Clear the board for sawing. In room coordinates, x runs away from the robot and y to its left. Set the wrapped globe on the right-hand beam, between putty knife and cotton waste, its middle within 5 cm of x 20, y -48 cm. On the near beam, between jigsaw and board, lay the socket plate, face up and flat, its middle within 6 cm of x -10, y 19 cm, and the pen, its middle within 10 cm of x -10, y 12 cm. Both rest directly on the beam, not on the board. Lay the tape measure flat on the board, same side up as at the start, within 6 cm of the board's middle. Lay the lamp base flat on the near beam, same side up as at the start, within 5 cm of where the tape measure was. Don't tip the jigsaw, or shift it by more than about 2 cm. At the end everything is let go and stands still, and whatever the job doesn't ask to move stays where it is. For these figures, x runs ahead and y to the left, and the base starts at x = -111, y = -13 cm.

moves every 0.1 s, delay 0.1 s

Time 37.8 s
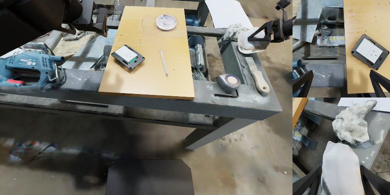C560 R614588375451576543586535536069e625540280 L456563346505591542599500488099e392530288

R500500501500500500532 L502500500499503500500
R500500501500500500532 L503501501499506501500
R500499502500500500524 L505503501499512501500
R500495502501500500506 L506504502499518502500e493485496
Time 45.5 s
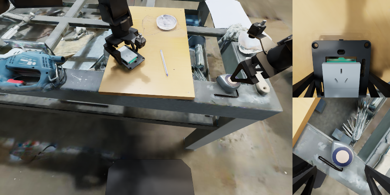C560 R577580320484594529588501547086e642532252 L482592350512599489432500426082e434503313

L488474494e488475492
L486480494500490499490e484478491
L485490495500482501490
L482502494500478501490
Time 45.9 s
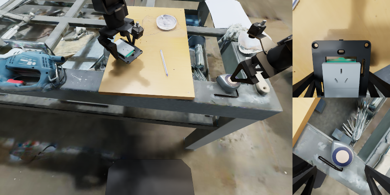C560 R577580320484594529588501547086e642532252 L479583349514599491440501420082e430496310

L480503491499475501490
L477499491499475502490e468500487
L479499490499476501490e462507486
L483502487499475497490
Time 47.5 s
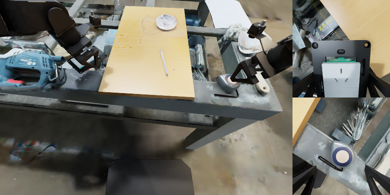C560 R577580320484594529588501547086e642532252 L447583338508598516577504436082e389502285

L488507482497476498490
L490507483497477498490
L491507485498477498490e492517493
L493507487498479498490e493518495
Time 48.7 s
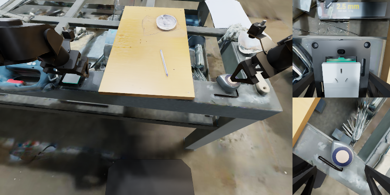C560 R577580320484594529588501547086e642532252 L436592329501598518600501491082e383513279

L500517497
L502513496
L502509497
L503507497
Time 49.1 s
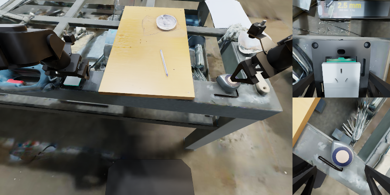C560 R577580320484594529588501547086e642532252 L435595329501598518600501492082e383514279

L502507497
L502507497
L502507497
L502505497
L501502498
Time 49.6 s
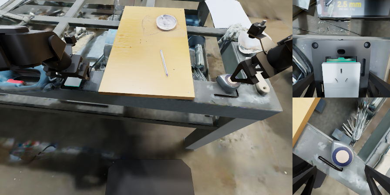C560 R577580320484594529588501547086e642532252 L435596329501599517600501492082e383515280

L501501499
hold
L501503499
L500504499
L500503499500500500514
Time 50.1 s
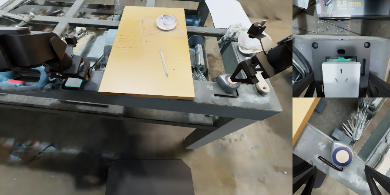C560 R577580320484594529588501547086e642532252 L436597329501599517600501491082e383515280

L500502500499500500510
L500502499499500500507
hold
hold
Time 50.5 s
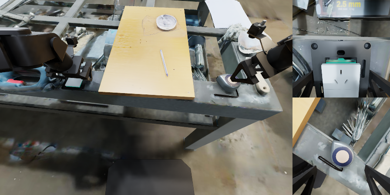C560 R577580320484594529588501547086e642532252 L436597329501598517600501491091e383515280

hold
L500494499
L500488499
L501472501
L501457504
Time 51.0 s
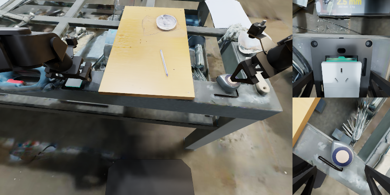C560 R577580320484594529588501547086e641532252 L436597328500599515600501492091e384515280

L517455509503499499500
L529464510502498499500
L551479512500500499492
L563485515500500499492
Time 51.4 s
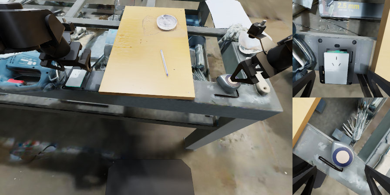C560 R577580320484594529588501547086e642532252 L442585330499599513600501497090e387510284

L564490516500499499485e546513544
L560493516499497499485e547515539
L558499516499496499485
L558498514498496500485
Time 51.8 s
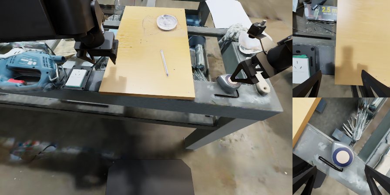C560 R577580320484594529588501547086e642532252 L466582334499599512600501499067e405513300

L559496514498496499485
L558497514498496499485
L557498514498495499485
L556498514497495499488
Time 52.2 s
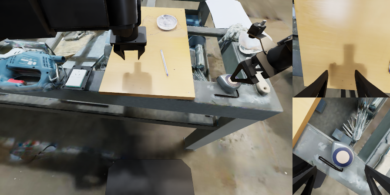C560 R577580320484594529588501547086e642532252 L490581339498600510600501504043e427515311

L552498513497495499495
L546498514498494500500
L536497512499495500500
L529497510499496500500
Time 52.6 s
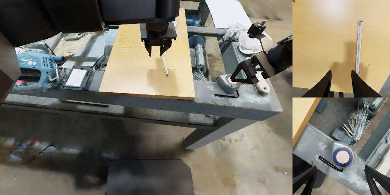C560 R577580320484594529588501547086e642532252 L510581343498600506600501509034e448516316

L517496508499497500500
L510496507
L503496505
L501496503
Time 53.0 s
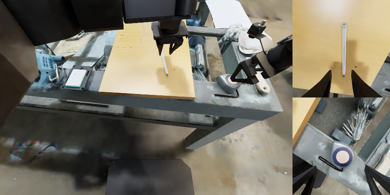C560 R577580320484594529588501547086e642532252 L517581345498600505599501512034e456516316

L501496502
L501496501
L501496501
L501496501
L501496501
L500496502
L500496502
L500497502
hold
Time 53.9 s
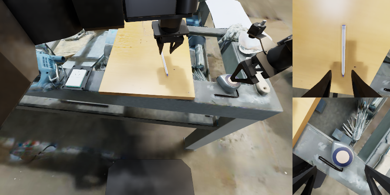C560 R577580320484594529588501547086e642532252 L517580345498600505599501512034e457516316

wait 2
L501505501
L502509503
L503520503500500499500
L503529503
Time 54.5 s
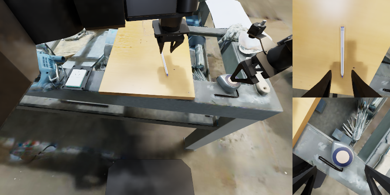C560 R577580320484594529588501547086e642532252 L518581347499600506599501512034e457516316

L500533499
L500527499
L499519501
L499518500
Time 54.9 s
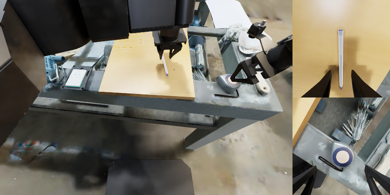C560 R577580320484594529588501547086e642532252 L518589347499600505599500512034e458522316

L500517497
L500515498
L501511498
L500509498
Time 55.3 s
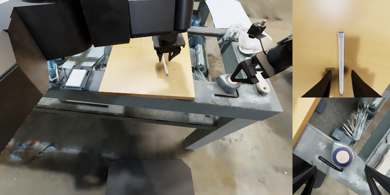C560 R577580320484594529588501547086e642532252 L518592348499600505599500512034e458525316

L500507498
L500507498
L500507498
L500507498
L500506497
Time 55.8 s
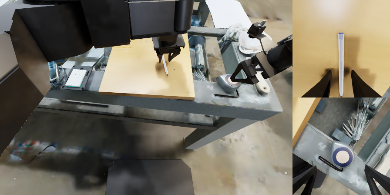C560 R577580320484594529588501547086e642532252 L518593347499600505599500512034e458525316

L500502500
hold
hold
L500500500500500500492
L500500500500500500492
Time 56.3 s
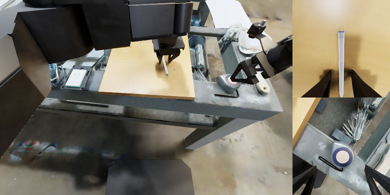C560 R577580320484594529588501547086e642532252 L518594347499600505599500512033e458526316

L500500500500500500485
L500500500500500500485
L500500500500500500487
L500500500500500500491
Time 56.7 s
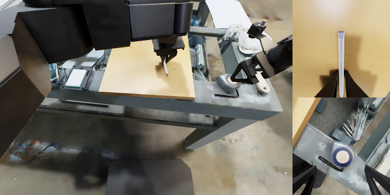C560 R577580320484594529588501547086e642532252 L518594347499600505599500512010e458526316

L500500500500500500494
L500500500500500500494
L500500500500500500495
L500500500500500500495
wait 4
L500496500
L500491500
L495481499
L490472498
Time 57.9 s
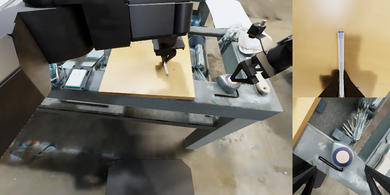C560 R577580320484594529588501547086e642532252 L518594347499600504599501513007e457526316

L474472496502503500494
L457480493501504500494
L443492486500505500494
L442495482500506500494
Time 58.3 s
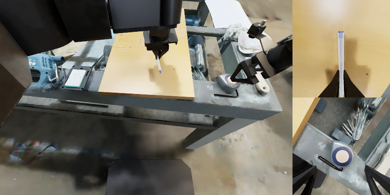C560 R577580320484594529588501547086e642532252 L508587345500600505600500510007e446521315

L441496480500506500494
L441497480500506501494
L440496480500506501494
L440496481501506501494
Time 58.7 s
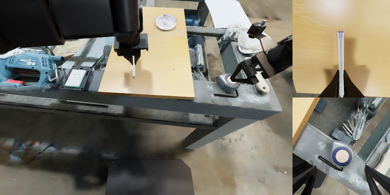C560 R577580320484594529588501547086e642532252 L486587338501600504600499502007e423520310

L441495482501506501494
L442496482501505501494
L450498485501504501494
L456501487501504501494
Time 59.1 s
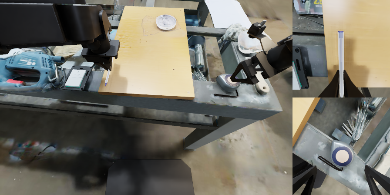C560 R577580320484594529588501547086e642532252 L464587331501600504600499494007e403516299

L468507490500503501494
L474511492e480507482
L485516496e489514490
L493525491
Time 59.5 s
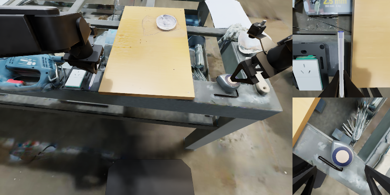C560 R577580320484594529588501547086e642532252 L453590329500600507600501490007e394516292

L497521495
L497513499
L497510501
L497510500
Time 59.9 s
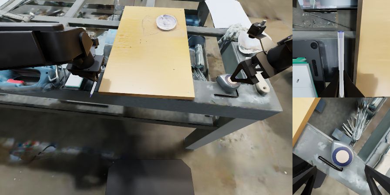C560 R577580320484594529588501547086e642532252 L453597326500600504599500490007e393521291

L498507500
L499503500
hold
hold
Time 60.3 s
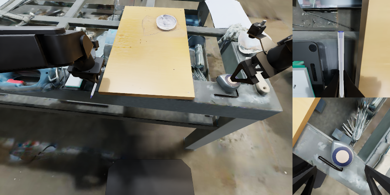C560 R577580320484594529588501547086e642532252 L452599326500600504600500490007e393522291

R501506501 L499501500500500500514
R501511502501501500500 L499501500500500500511
R501521503500503500500 L499501500500500500509
R500529503499503500500
R500532503497502500500
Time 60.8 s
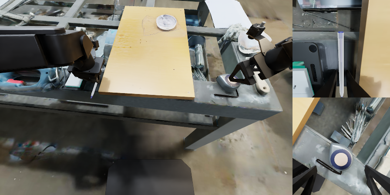C560 R577583321484593533589499545086e641533252 L452599326500600504600500490016e393522291

R497529504
R498523503 L499494500
R498521501 L499488500
R499517500 L500472501
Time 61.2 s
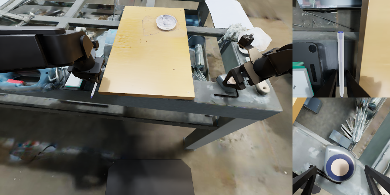C560 R577591323485594532590500544086e640536254 L452599326500600504599500490016e393522291

R498515500 L500457503
R499511500 L500453505503500499500
R499508500 L499460502
R498507499 L499473499
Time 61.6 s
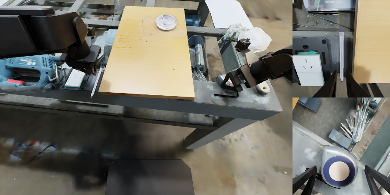C560 R577594323485594532590500544086e640537254 L452587327500600504600501491016e393515291

R498506499 L500479500
R498506499499500500492 L500487499
R499504500500500500492 L499491499
R499503500500500500485 L499492499
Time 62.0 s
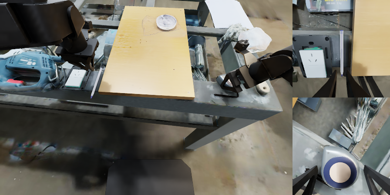C560 R577595323485594531590500544081e640538254 L452583327500600504600501490016e392512290

R500502500500500500485 L499492499
R500501500500500500485 L499492499
R500500500500500500485 L499492499
R500500500500500500485 L499494501
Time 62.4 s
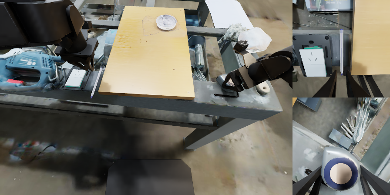C560 R577596323485594531590500544064e639538254 L452582327500600504600500491016e392512290

R500500500500500500492 L500497500
R500500500500500500492
R500500500500500500492
hold
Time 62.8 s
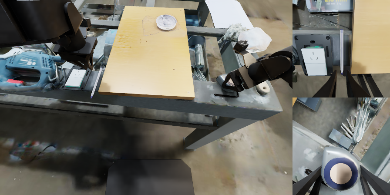C560 R577596323485594531590500544064e639538254 L452581327501600505600500491016e392511290

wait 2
R500496500
R500491500
R499478501
R499468501
R490462510503499501490
R483459517504499501490
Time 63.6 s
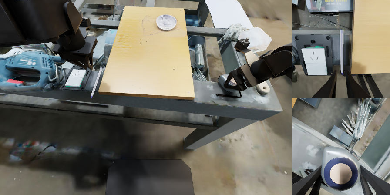C560 R577592322486595527590501543064e639538256 L452581327501600505600500491016e392511289

R469470525504500501490
R455480531504499502490
R448489534503499502490e468507554
R453494537e465499554
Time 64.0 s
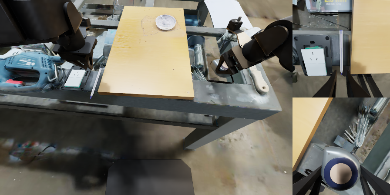C560 R564583330485594529590501543064e632541268 L452581327501600505600500491016e392511289

R456493539502501499490
R455494539
R454495538501502501490
R456495538e457485543
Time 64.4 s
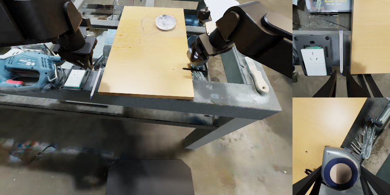C560 R546583344485594530591501541064e617542287 L452581327501600505600500491016e392511289

R456494539e456479541
R459492541502502498490
R456493541502503500490
R456496539501503499490
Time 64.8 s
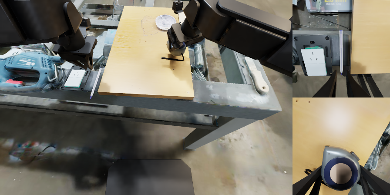C560 R527584357485594530592501540064e599539302 L452581327501600505600500491016e392511289

R460494538501503499490e451482525
R464493537502503500490e453480521
R473494532501503499490
R478498527501503500490
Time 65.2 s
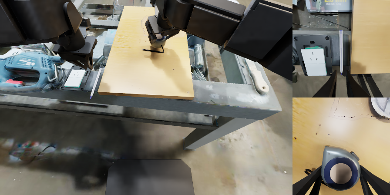C560 R510585370487594531592501538064e580536311 L452581327501600505600500491016e392511289

R486504519
R492509513
R499510507
R501510503
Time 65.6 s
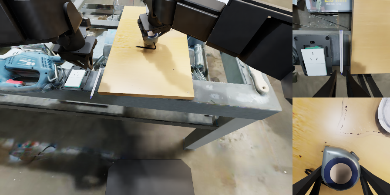C560 R505587376487594533593500536064e571536313 L452581327501600505600500491016e392511289

R500509500
R499507500
R498501501e498496501
hold
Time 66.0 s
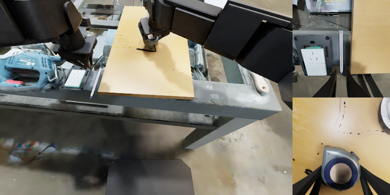C560 R505591377487594533593500536064e570537313 L452581327501600505600500491016e392511289

hold
hold
hold
R501499501500500500520
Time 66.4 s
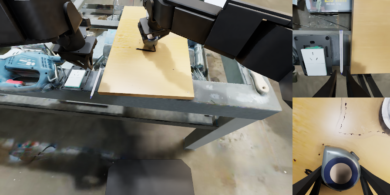C560 R505591377487594533593500536063e570536313 L452581327501600505600500491016e392511289

R501500500499500500520
R501499500500500500515
hold
hold
